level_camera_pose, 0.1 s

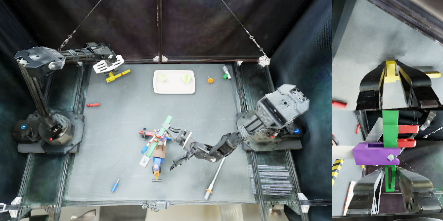R 8 788 288, -87 -1 50, -2 -100 -5, 18. L -287 951 648, -19 96 18, 84 6 54, 16. Camera 974, 1 91 42, 100 -2 0
R502697322413499550498400495018 L428738412481596518584506554016

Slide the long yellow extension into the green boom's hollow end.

R502697322413499550498400495000 L429735413482596520585504553000
